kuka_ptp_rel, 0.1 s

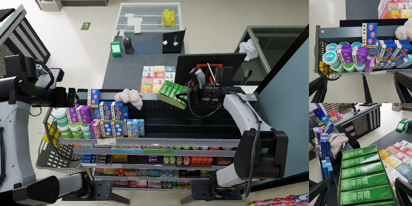R joints -1 89 66 -25 -56 -27, 382 -150 218, 40 82 -41, 82 -52 -23, 98. L joints 13 76 98 -82 7 12, 277 323 312, 51 -1 -86, -2 -100 0, 98. Camera -80 -27 825, 54 1 -84, -1 -100 -2

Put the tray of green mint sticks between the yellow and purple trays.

R: PTP_REL {A1 0.09, A2 -0.31, A3 -1.18, A4 1.23, A5 0.34, A6 0.46}
R: GRIP(98.1)
L: GRIP(98.1)
